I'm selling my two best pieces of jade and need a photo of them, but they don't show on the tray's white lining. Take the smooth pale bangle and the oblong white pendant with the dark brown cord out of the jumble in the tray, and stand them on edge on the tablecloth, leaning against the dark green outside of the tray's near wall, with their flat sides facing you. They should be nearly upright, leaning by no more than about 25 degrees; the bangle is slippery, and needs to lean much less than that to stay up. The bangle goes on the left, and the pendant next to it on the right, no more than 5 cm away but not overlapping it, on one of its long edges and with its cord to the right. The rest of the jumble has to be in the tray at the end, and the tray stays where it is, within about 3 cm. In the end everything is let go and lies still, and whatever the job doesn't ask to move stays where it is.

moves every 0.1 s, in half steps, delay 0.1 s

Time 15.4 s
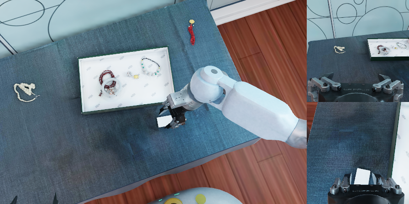C573 R516791320462591483459500591051e621709285 L430737262491558581600503509104e492702131

R502486512518448482507
R503486510519446486508
R503486510520446489505
R504486510521446491506
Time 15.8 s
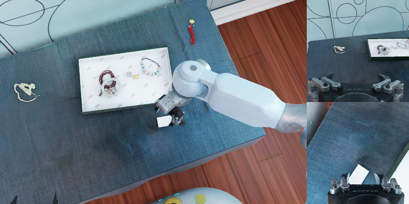C573 R518788322480597485428496569062e614703296 L430737262491558581600503509104e492702131

R500486506517444494500e489454543
R502486505513442495500e489450543
R508486512513442495500
R506490511509444495500
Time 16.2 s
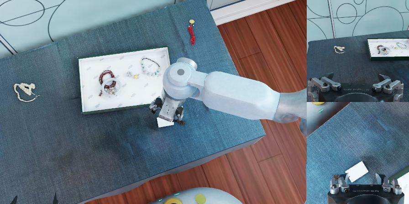C573 R519786323489599490406493533066e611696303 L430737262491558581600503509104e492702131

R502492505503446493500
R503494510501454492500e467460534
R504498510501462492500e469456535
R506500511502472490500
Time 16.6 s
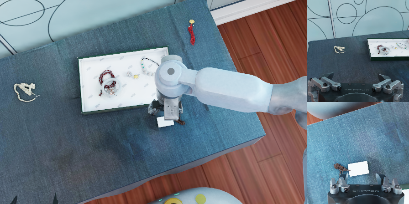C573 R520785324498599489400497496066e606690308 L430737262491558581600503509104e492702131

R502500505499478491500
R501500503500490496500
R500498504e494482510
Re496482509
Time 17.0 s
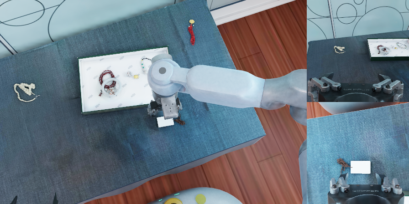C573 R520786325503599489401502483066e602687311 L430737262491558581600503509104e492702131

R502496505
R503498503
hold
hold
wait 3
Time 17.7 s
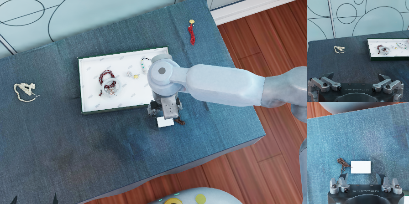C573 R520786325504599490401502484066e602685312 L430737262491558581600503509104e492702131

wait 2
R501514498
R502528496
R504540495498498499500
R501542492e485498505
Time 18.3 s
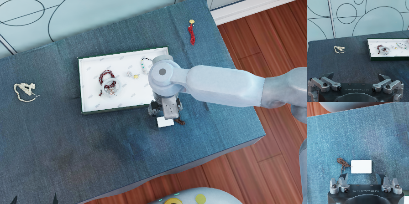C573 R521789326503599490401502484066e601686312 L430737262491558581600503509104e492702131

R502534496e486492507
R504524502
R499514502
R499512497
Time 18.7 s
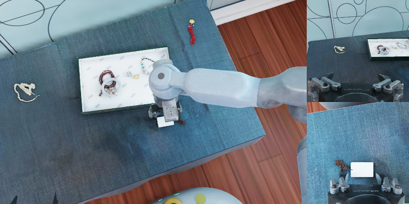C573 R521795325503599489401502483066e600686312 L430737262491558581600503509104e492702131

R499508497500498500494
R499504497500498500494e496494505
R499502497500500500488
R500500500500500500488
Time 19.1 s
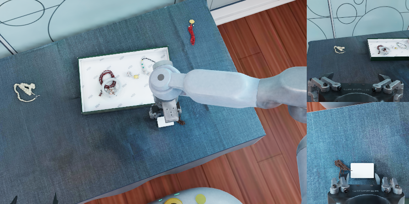C573 R521796325503599489401502483061e599685312 L430737262491558581600503509104e492702131

R498500499500498500488
R498500499500498500488
R498500499500500500494
R498500499500500500494
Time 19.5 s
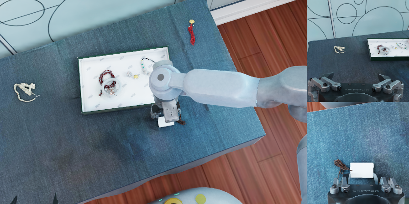C573 R521796325504599489402502483055e599685313 L430737262491558581600503509104e492702131

R498488499500500500494
R498478499500500500504
R497472501
R497476501
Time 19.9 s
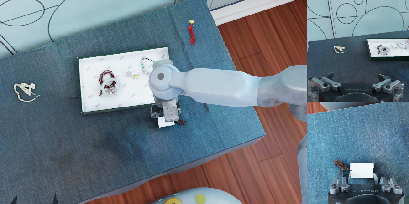C573 R521793325504599489401502483055e600684313 L430737262491558581600503509104e492702131

R497486501
R497494501e498488506
Re496490505
hold
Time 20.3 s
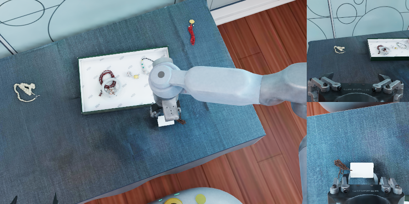C573 R521791325503599489401502483055e600682314 L430737262491558581600503509104e492702131

hold
hold
R496484500502500516500
R493470501503502529500
R500464504505502536500
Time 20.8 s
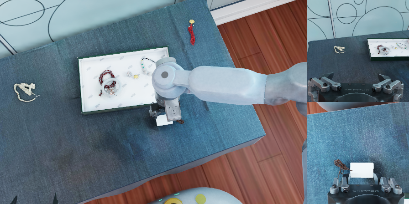C573 R520789325496599490402494483055e605681313 L430737262491558581600503509104e492702131

R493464497507498542500
R498464495512494544500
R496464494517492544500
R495468491520488541500
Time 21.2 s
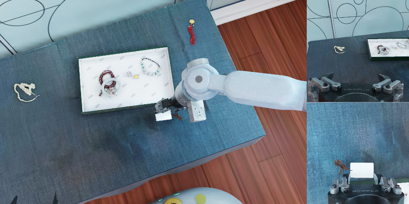C573 R518781327465594498408466480055e625678306 L430737262491558581600503509104e492702131

R496470494525484538500
R498476495532484533500
R498478495536486528500
R496482490540486523500e542508456
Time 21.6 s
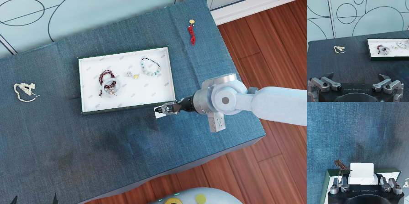C573 R516775329441580513423450461055e640676296 L430737262491558581600503509104e492702131

R499486493544488520500e534512460
R495488491543492516500
R498492495547496513500
R497498492546500508500
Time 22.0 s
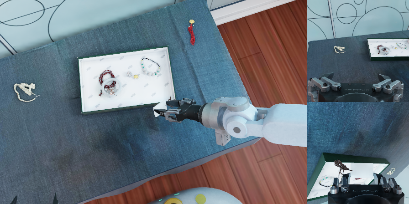C573 R514770331429563533434457439056e645678290 L430737262491558581600503509104e492702131

R501508492544506503500
R492508493541510500500
R495514491538516496500
R495516496533522494500e463572485
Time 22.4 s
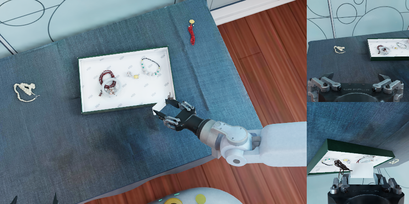C573 R514769332431546556430479432055e643686288 L430737262491558581600503509104e492702131

R498522495527524492500e456578482
R496524498522530488500
R498530499517536485500
R494536498510540485500
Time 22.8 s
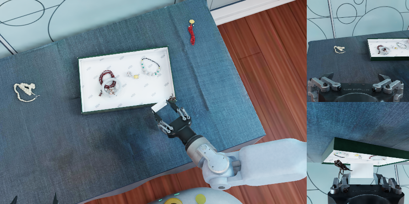C573 R514772333449537577416498445056e632701285 L430737262491558581600503509104e492702131

R497544501507542483500
R497542501504538484500
R499542502503536486500e423572440
R505536504503530488500e440562435
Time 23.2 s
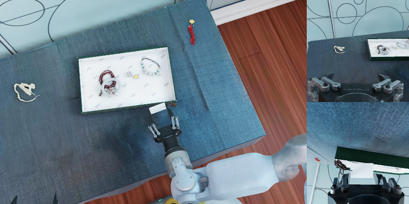C573 R513779333476537590405510471056e614716279 L430737262491558581600503509104e492702131

R509538499498524488500
R509522504499514493500
R502508501e492510482
R506504500e503506486
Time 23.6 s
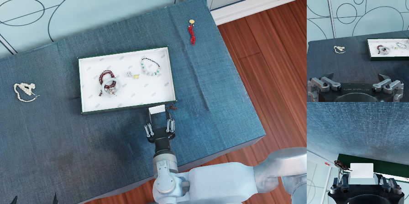C573 R514784333491538592402515484056e605724272 L430737262491558581600503509104e492702131

R502504496
R500500500
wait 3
R500506506
R500512511
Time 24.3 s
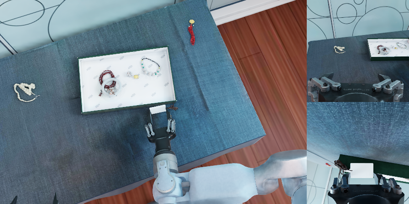C573 R514784333491538592402515484056e605725270 L430737262491558581600503509104e492702131

R502512512e502512473
R499510513e504514465
R503516508
R503512510
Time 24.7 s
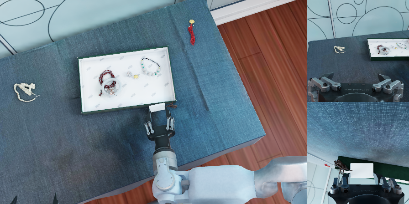C573 R514786336491538592402515484056e605727266 L430737262491558581600503509104e492702131

R501506507
R500504504e502510473
R498504504e503512467
R504508500499500502514
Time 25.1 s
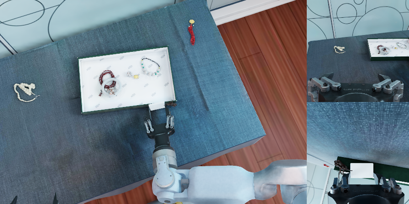C573 R513787337491538592402515484056e605727264 L430737262491558581600503509104e492702131

R502504501500500500514
R504500502500500500511
hold
hold
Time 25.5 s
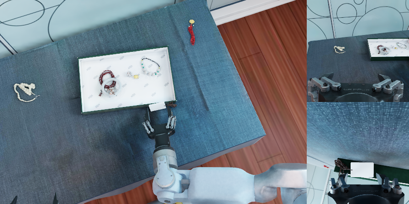C573 R513788337490538592402515484068e605728262 L430737262491558581600503509104e492702131

hold
R504502500
hold
hold
hold
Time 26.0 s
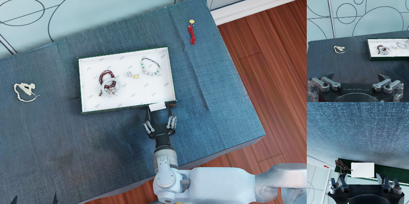C573 R514788337490538592402515484068e606728262 L430737262491558581600503509104e490702131

hold
R501496492 L513510531504512502500
R500492483 L524522562507524503500
R505484476 L535532588506532502494e395522524
R511476474e522504468 L538538598504534502494e379526537
R506484485e516500483 L524524562504520502492e428518529
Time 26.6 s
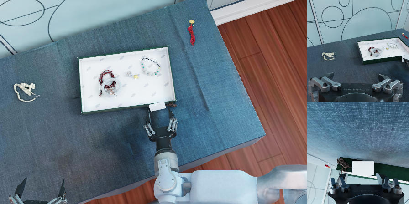C573 R515785334490538592402515484068e607728261 L435742275504555583600505492101e478706134

R521480487 L527528567499522502495
R519480497e524490510 L521520550499516502500e441516534
R508490497e512490518 L505506524500506500500e474508517
R515482491502498501500 L521522550498516499500
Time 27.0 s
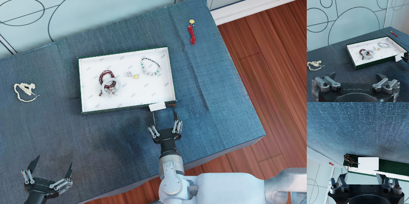C573 R518782332491538592402515484068e612727259 L439746286514555583598506479094e463710142

R517480496e524488510 L521518550500518500500e446516543
R536474497e542482504 L524524573499524502500
R523480496e531482515 L520522547497516501500e446510547
R542474498 L523522572497522503500
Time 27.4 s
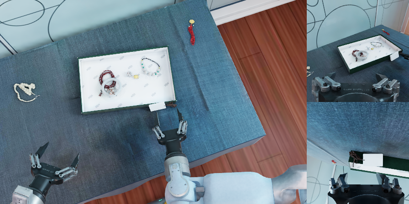C573 R523779331490537592402515484068e617724261 L444750296524555580594506467094e452713152

R547466502 L539538596493530501494
R566468507 L540540618490534503494
R550476505e549478481 L540544614487532505494
R538484502498502499500e537488472 L537544615486532507500
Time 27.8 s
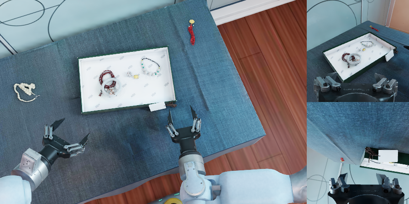C573 R534773332490537592403515483068e627719263 L452757315539560570585505448089e438715174

R522494498 L538546613483530506500
R506496500 L538546613483528506500
L540554603479526509500
L538560593478524511500
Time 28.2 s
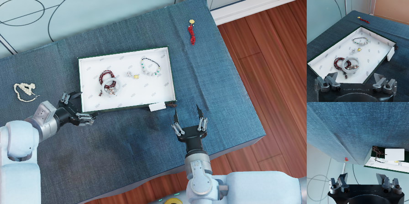C573 R537772332491538592402515484068e631717260 L460767336549570552571501430087e432715208

L532556576479520509500
L523554559482518508500
L515548536486512507500
L511540522489508506500
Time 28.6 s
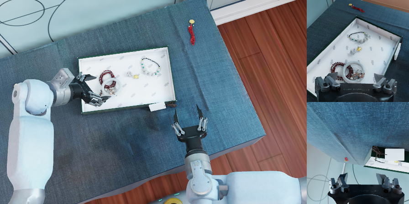C573 R537772332491538592402515484068e631717260 L467778350551579535560496420087e435710234

L503522508492504503500
L500506504
hold
hold
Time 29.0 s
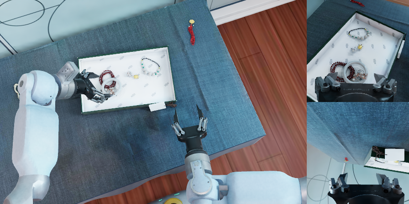C573 R537772332491538592402515484068e631717260 L468782352550581530559494419087e438708241

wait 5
L507514505
L511526509
L516534509502500501500
L511536509
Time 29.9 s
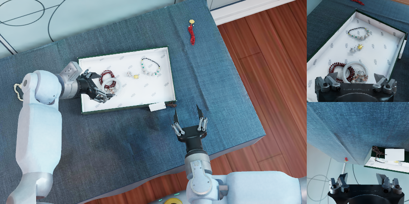C573 R537772332491538592402515484068e631717260 L470785353550581530558494419087e440708243

L509534504
L506530500
L502518501
L502510501
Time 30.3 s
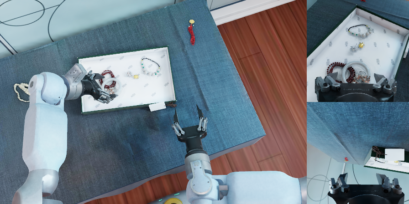C573 R537772332491538592402515484068e631717260 L471791354550581530559494419087e443709245

L501504503501498498494
L499502502501498498494
L499500502502500501488
L500500500502500501488
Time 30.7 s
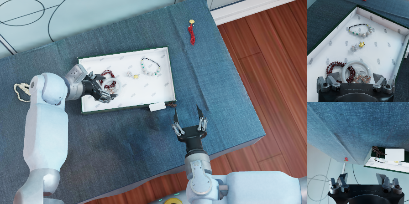C573 R537772332491538592402515484068e631717260 L471791355550581531559494420081e443709245

L500500500500500500488
L496502498500500500488
L496502498500500500488
L499502497500500500494
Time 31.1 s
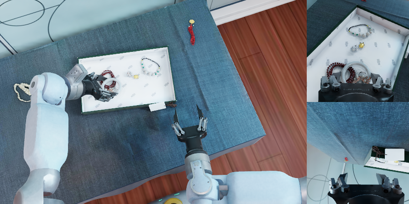C573 R537772332491538592402515484068e631717260 L472791355550581531559495419071e443709245

L499502497500500500494
L497500490494500500494
L496496483487500501504
L494486483484498502500
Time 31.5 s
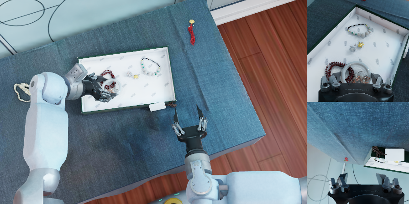C573 R537772332491538592402515484069e631717260 L472791353550582528559492419071e443708245

L498476484486500503500
L497464492493500501500
L494458498
L496466500e476484496
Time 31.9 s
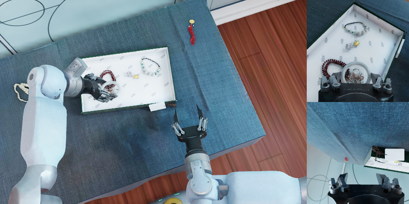C573 R537772332491538592402515484069e631717260 L471786350549585521559485421071e441706247

L499472502e478484500
L492488499
L496494500
hold
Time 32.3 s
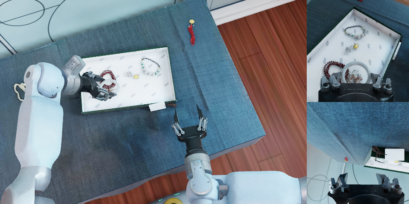C573 R537772332491538592402515484069e631717260 L471782350549584522559486421071e438704246

hold
L500492494504512510500
L503488488510524519500
L512480487514532525500
L513482484515536528500
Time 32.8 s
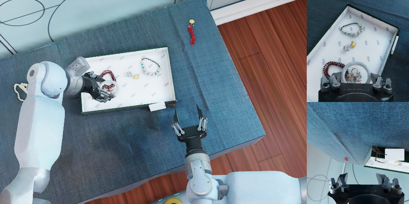C573 R537772332491538592402515484069e631717260 L471781349543588520552494415071e436703245

L521482480516540530500
L522484477516544535500
L527484476518546535500
L529484477519546534500
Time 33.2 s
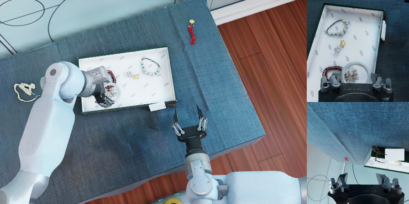C573 R537772332491538592402515484069e631717260 L473778345527594520524513404071e432701243

L530488475519544534500
L530488475519544534500
L532488474519546534500e477476497
L530488475519546534500e478474500
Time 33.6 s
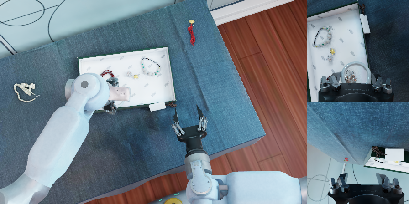C573 R537772332491538592402515484069e631717260 L478776340510596526489527405071e428698241

L530490475519546534500
L532492474519546532500
L532496474519546532500
L531498472517546533500
